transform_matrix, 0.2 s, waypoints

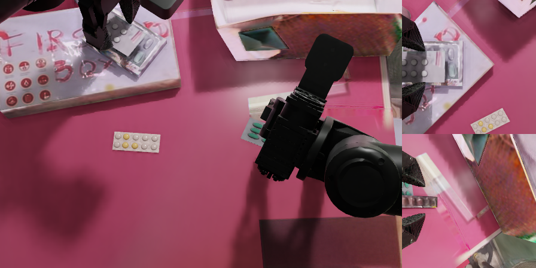R 456 -155 56, 43 -22 -88, -45 -89 1, 43. L 590 144 81, -1 1 -100, -85 52 1, 50. Camera 156 -7 856, 32 1 -95, 3 -100 0
right matrix: 0.785 -0.448 0.428 0.456 -0.390 -0.894 -0.221 -0.155 0.482 0.006 -0.876 0.056; gripper: 0.043
left matrix: -0.523 -0.852 -0.014 0.590 -0.853 0.523 0.006 0.144 0.003 0.015 -1.000 0.081; gripper: 0.050

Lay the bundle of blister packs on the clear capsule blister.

right matrix: 0.783 -0.454 0.425 0.455 -0.394 -0.891 -0.227 -0.160 0.481 0.010 -0.876 0.055; gripper: 0.042
left matrix: -0.526 -0.851 -0.017 0.592 -0.850 0.526 -0.011 0.141 0.018 0.009 -1.000 0.079; gripper: 0.043
